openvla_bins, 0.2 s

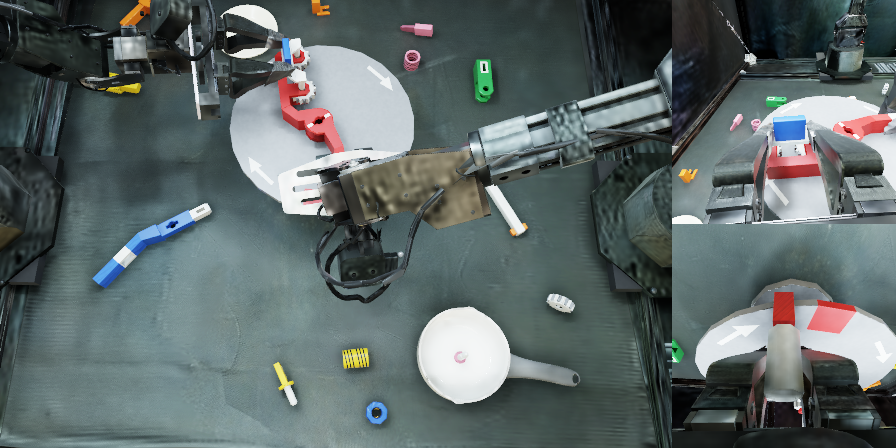R 7 -67 710, -7 -15 99, -99 14 -5, 12. L -64 -206 707, 98 -10 17, 15 94 -31, 29. Camera 776, 0 -33 -95

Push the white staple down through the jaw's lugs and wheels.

128 128 128 128 128 128 0 129 129 132 127 126 128 2
